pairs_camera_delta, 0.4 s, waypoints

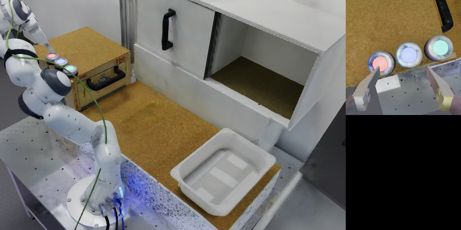R -604 -333 1602, 30 55 78, 54 58 -61, 79. Camera 1181, 5 -75 -66

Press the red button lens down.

done
